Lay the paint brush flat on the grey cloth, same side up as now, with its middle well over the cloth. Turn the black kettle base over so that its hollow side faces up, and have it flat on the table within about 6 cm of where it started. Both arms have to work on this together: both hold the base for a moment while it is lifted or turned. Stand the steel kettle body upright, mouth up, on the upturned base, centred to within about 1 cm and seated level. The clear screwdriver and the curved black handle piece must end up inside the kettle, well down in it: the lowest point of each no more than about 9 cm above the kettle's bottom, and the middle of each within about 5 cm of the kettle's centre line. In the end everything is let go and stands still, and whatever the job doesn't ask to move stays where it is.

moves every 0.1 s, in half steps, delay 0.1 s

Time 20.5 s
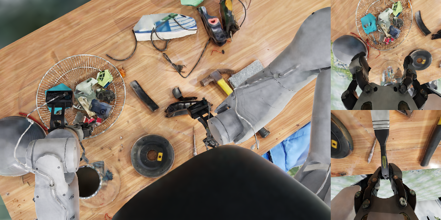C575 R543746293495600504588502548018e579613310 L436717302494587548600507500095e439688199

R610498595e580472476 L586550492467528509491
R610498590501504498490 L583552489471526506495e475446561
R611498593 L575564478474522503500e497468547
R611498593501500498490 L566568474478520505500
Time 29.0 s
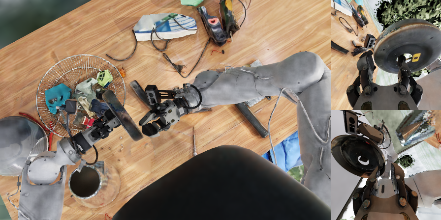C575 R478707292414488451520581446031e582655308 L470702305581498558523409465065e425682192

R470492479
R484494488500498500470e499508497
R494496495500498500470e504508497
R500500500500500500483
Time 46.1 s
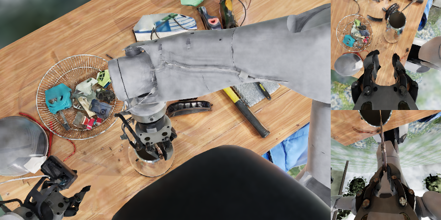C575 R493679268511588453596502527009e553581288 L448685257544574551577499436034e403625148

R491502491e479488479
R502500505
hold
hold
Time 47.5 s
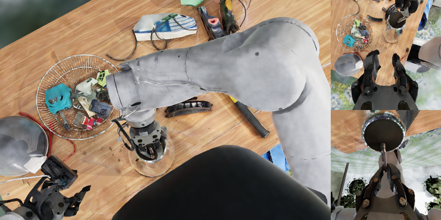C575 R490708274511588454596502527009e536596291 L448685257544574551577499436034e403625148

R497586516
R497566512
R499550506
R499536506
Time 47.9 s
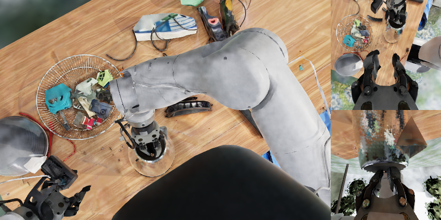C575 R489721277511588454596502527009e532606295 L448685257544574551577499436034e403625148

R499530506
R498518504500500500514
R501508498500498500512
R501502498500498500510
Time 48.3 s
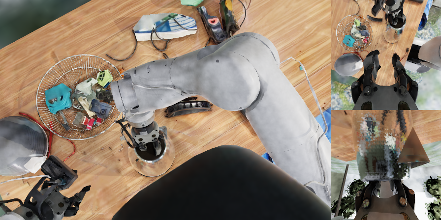C575 R489725278512588454596502527020e531610296 L448685257544574551577499436034e403625148

hold
hold
hold
hold
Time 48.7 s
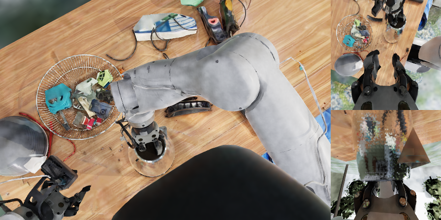C575 R489725278512588454596502528021e531609295 L448685257544574551577499436034e403625148

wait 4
R498482504
R498464508
R496436518
R493416523
R492442563514494507506
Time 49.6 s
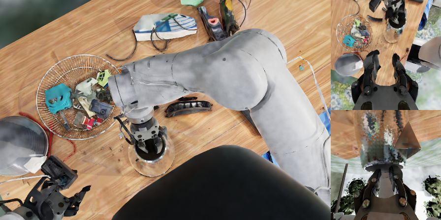C575 R489714280513587453596501528021e533604294 L448685257544574551577499436034e403625148

R497478598528488511506
R502506625536486513513e524496514
R503518637537482515510e527508522
R500524633536482517514
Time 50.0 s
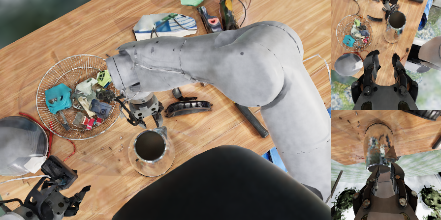C575 R488714304508597477591502540035e536601295 L448685257544574551577499436034e403625148

R503528632537482515509
R504546613534484512511
R503564590532486511507
R499598548526486510500e506562529
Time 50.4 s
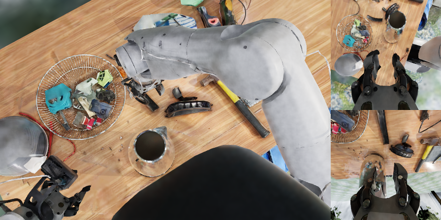C575 R488723329498600504585499552049e538606299 L448685257544574551577499436034e403625148

R499620521523488509500e504582533
R494630495518490509500
R494628490517490506500
R496594489512492503500
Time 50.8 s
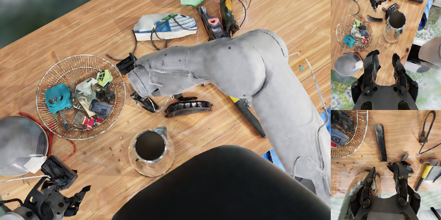C575 R486747333490597521581495559050e537620303 L448685257544574551577499436034e403625148

R503562490506496501500e499554506
R500526500e508528506
R499510497
hold
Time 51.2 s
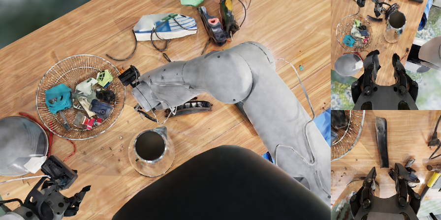C575 R486755331490597523579494561050e536629303 L448685257544574551577499436034e403625148

hold
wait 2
R501512503496500498500
R501526503492498494500
R500548504485498489500
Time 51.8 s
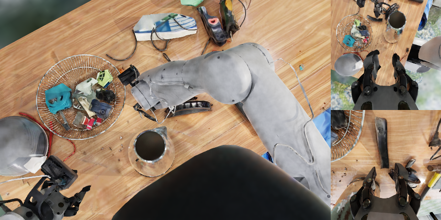C575 R486757332492598520579494561050e535633302 L448685257544574551577499436034e403625148

R499562506482498487500
R499556506491498491500
R501544503
R499534497
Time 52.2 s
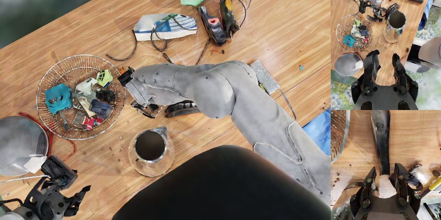C575 R486767332497599512578494562050e531644299 L448685257544574551577499436034e403625148

R501530498
R501516498500500500460
R501506498500500500460
R499500502500500500463
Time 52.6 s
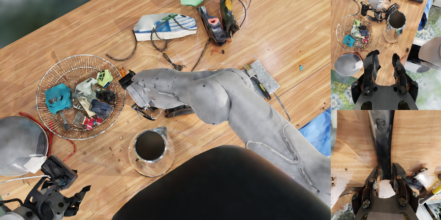C575 R486771332498599512578494562037e531648298 L448685257544574551577499436034e403625148

R500500500500500500463
R500500500500500500463
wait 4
R500482500
R500466500
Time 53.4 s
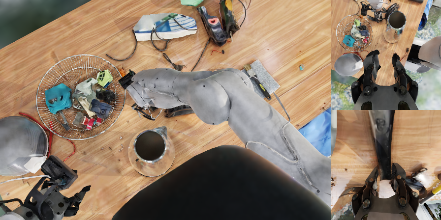C575 R486770332498599512578494562037e532645299 L448685257544574551577499436034e403625148

R498438504502490505490
R496422503501480512490
R496410503500464518490
R498408504500454522490
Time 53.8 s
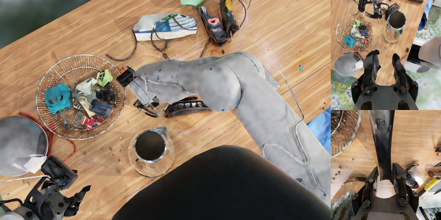C575 R485756332488599511567500574037e536632303 L448685257544574551577499436034e403625148

R503408504501452525490e571416527
R504408506501450525490e579428525
R497408501499452526490 L509496513
R495406502500452527490 L518490527503500499500
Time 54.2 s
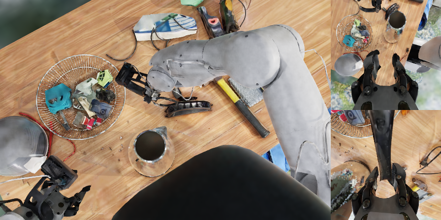C575 R485738331467594502534510594037e548616307 L448685258544574551577498436034e402626150

R501410503501450525490 L531484542505500498506
R503412504501450525490 L538482551504500497506
R502420496501452525490e566478505 L542480556504502497507
R503426488500452527490e567490508 L539480557505502498500
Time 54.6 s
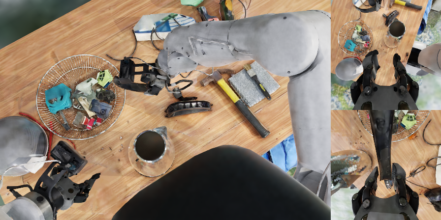C575 R486721330453587487493511599037e559608307 L455682267545572553577499436041e399626160

R500436473500452529490 L539480557504500497506
R500444467500452527490 L539480557504500495500
R502452454500450527490 L539478557505500498506
R503458453500452527490 L540480555504500497500
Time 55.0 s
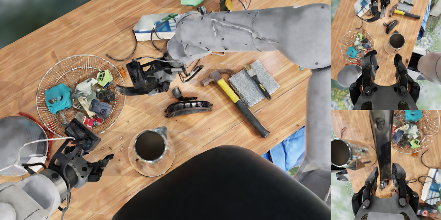C575 R487709322446577467455506589037e569608309 L463678279546570555577499437047e397627174

R503462448499452526490 L542480556504502497506e501516567
R504464446499452526490e533534509 L539480557504500497500e506518567
R500472462499464520490e522524506 L533484547504500495500
R499480475498476514490 L526488534
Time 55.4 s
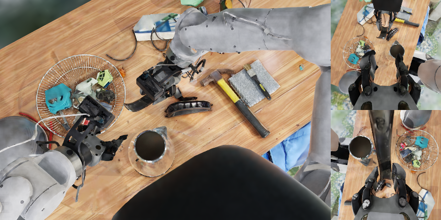C575 R488703313448569450430498571037e575611310 L470675289548568556577499436052e397629186

R497488488498488508490 L513494519
R498496499 L504498506
hold
hold
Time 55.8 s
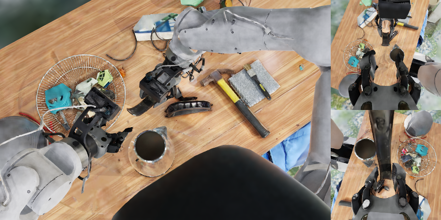C575 R488701311448566445424495565037e576613310 L473674292548567557577499436052e398630191

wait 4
L505508507
L511516514
L523530522
L528540529
L525536526
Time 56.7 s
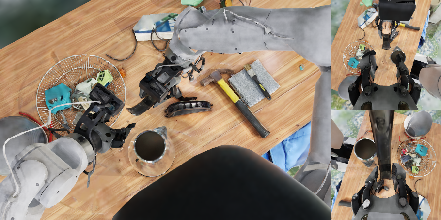C575 R488701311448566445424495565037e576613310 L475677296548566557577500436052e399631194

L520530518
L516524517
L515522514
L508512506500500500460
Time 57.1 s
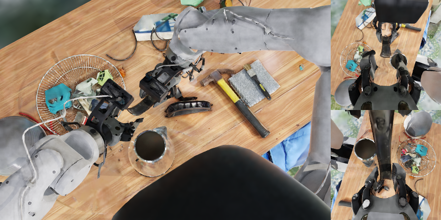C575 R488701311448566445424495565037e576613310 L479683301548567557577499436052e401634201

L504506500500500500460
L503502499500500500460
L503502499498500499469
L503502499500500500469
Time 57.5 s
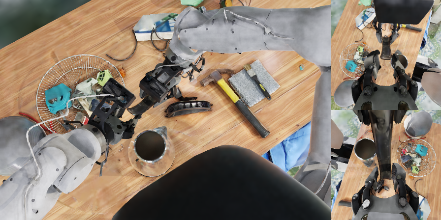C575 R488701311448566445424495565037e576613310 L480683301548567557577499436031e401634201

L503502499500500500469
hold
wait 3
R500500500500500500519
R498500499500500500519
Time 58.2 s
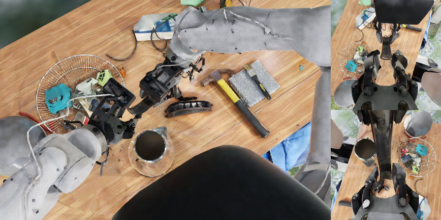C575 R488701311449566445424495565039e576613310 L480683301548567557577499436031e401634202

R498500499500500500517
hold
hold
hold
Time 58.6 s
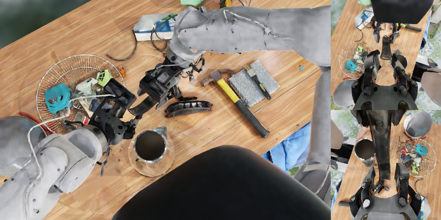C575 R488701311448566445424495565056e576613310 L480684301548567557577499436031e401634202

hold
R509488509
R518478518
R538472545504508497500
R555474562504514491500e522464486
R567496579509524482500e514458485 L503496484495496502490
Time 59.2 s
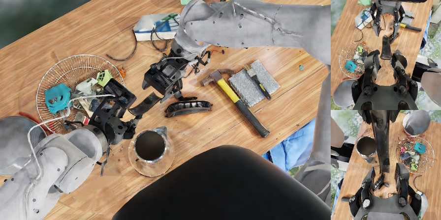C575 R495697318448568448427496568056e580610309 L480684301548567557577499436031e401634202

R571518587512530475500 L509492467489492504490
R557522565510524480500 L520480436482484509490
R537514542506516487500 L525474415475476515490
R517504519503508495500 L534470406474476517490
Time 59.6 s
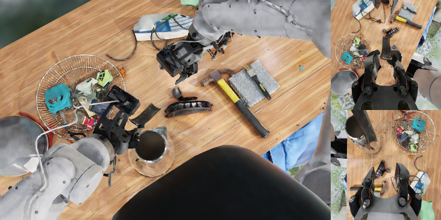C575 R506700331450578462440500580056e581605307 L482682289536577552585496448031e402630203

R508502506e480482495 L536472406475478515490
Re472480493 L525486439470476517490e530470563
R504502500 L514500471466472519490e545464582
L510504494476476513490
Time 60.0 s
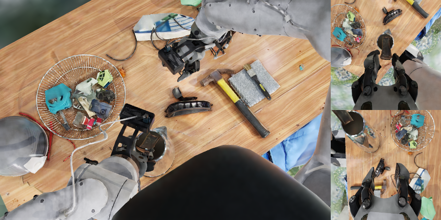C575 R506700332450578463440500580056e578602306 L486680275516591537595497468031e406623212

L502504501484484510490
Re482488496 L497504501490490506490
Re482488496 Le506484505
hold
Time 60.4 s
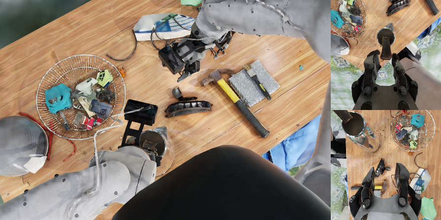C575 R506700332450578463440500580056e577602306 L487680274509594531597499475031e411619219

hold
hold
hold
hold
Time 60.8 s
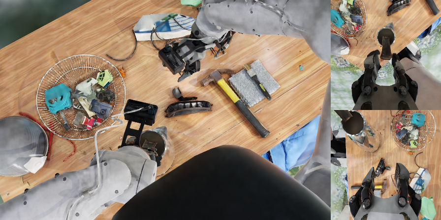C575 R507700332450578463440500580056e577601306 L487680275509594531597499475031e411618219

hold
hold
hold
L502516505
L504532511
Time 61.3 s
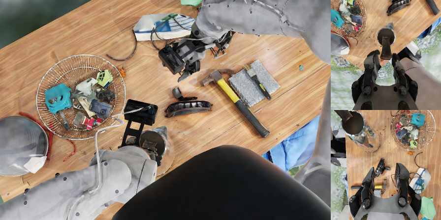C575 R506700332450578463440500580056e576601306 L487681275509594532597499475031e411620220

L506564516
L506586520
L507604517
L507610517
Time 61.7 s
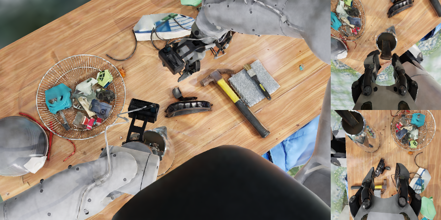C575 R506700332450578463440500580056e576601306 L488696280509594533597500475031e413627223

L508610515
L506606514
L506580510
L505558504
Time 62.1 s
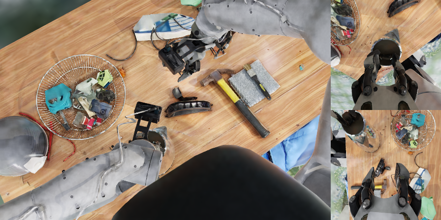C575 R506700332450578463440500580056e576601306 L489716284509594532597499476031e417638226

L505542507
L504540506
L504536506e506532496
L503532504e504532495
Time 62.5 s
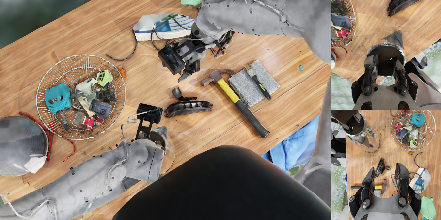C575 R506700332450578463440500580056e576601306 L489724286508594532597500475031e419643226

L505518498499500497514
L503506499499502497507
L500500500500500500505
hold
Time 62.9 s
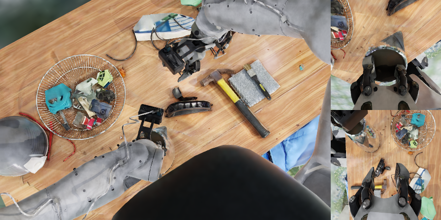C575 R506700332450578463440500580056e576601306 L490726286509594532597499475039e419646226

hold
hold
hold
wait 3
L500488496
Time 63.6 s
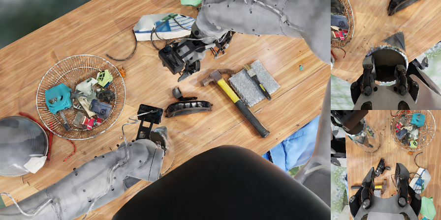C575 R506700332450578463440500580056e576601306 L489726286509594532597499475038e419645226

L500474491
L495448487
L492428480
L483420476504502497500
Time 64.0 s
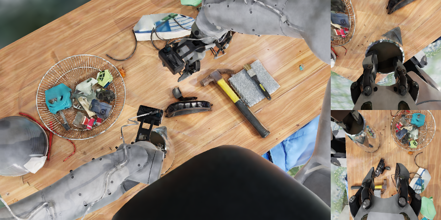C575 R506700332450578463440500580056e576601306 L489717282509595531597499475038e416641223

L477422474505504498500
L444432464511512496500
L418438458516518494500e422482372
L407448458516516494500e430490355
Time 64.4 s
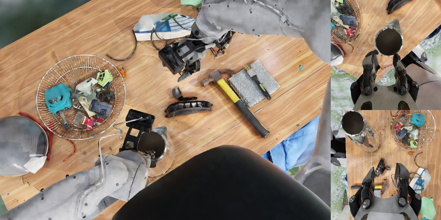C575 R506700332450578463440500580056e576601306 L478703276514592537594499466038e406634210

L419456457514514494500
L440470471511508496500
L461480484507504499500
L483488494
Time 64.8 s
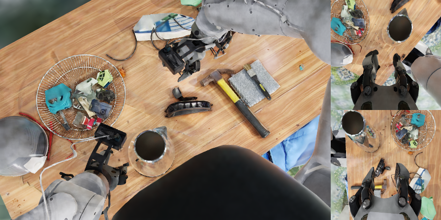C575 R506700332450578463440500580056e576601306 L467697269521589542591498459038e398632189

L494494499
hold
hold
hold
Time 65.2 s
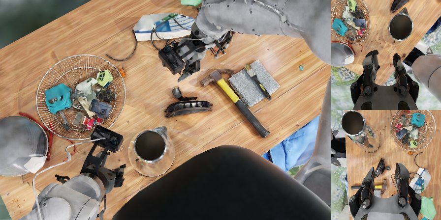C575 R506700332450578463440500580056e576601306 L466696269520588542591499459038e397631186

hold
hold
hold
hold
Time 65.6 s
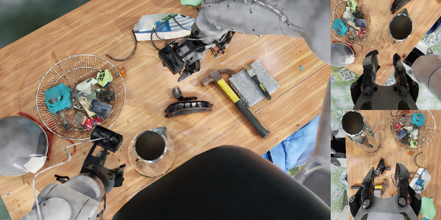C575 R506700332450578463440500580056e576601306 L466696269520588542591499459038e397631186

hold
hold
hold
hold
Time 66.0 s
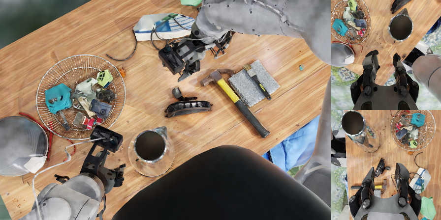C575 R506700332450578463440500580056e576601306 L466696269520588543591499459038e397631186

hold
hold
hold
hold
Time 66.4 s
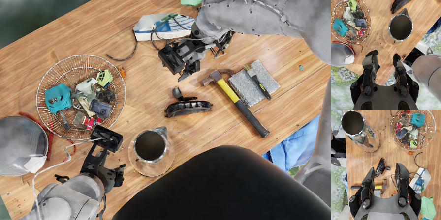C575 R506700332450578463440500580056e576601306 L466696269520588543591499459038e397631186

done
